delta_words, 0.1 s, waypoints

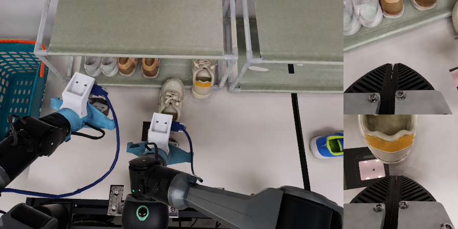R -9 669 118, 13 89 44, 98 -7 -16, 0. L -188 620 216, 22 81 55, 93 0 -37, 0. Camera 846, 0 96 29, 100 0 0

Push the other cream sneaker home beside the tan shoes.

R away 40 cw 1 tipleft 2 L right 1 tipaway 0
